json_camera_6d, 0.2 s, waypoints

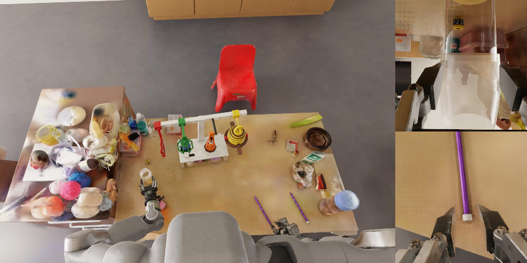R 420 515 1304, -21 0 98, 90 -38 19, 28. L -300 268 1390, -28 -60 75, -95 28 -13, 53. Camera 1451, -1 -46 -89
{"right": {"position": [0.420, 0.515, 1.304], "rotation": [-0.377, -0.923, -0.079, 0.903, -0.385, 0.190], "gripper": 0.028}, "left": {"position": [-0.300, 0.268, 1.390], "rotation": [0.131, 0.751, 0.647, -0.951, 0.280, -0.132], "gripper": 0.053}}

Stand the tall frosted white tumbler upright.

{"right": {"position": [0.420, 0.515, 1.304], "rotation": [-0.376, -0.923, -0.078, 0.904, -0.384, 0.189], "gripper": 0.028}, "left": {"position": [-0.299, 0.267, 1.394], "rotation": [0.113, 0.735, 0.669, -0.954, 0.268, -0.133], "gripper": 0.043}}
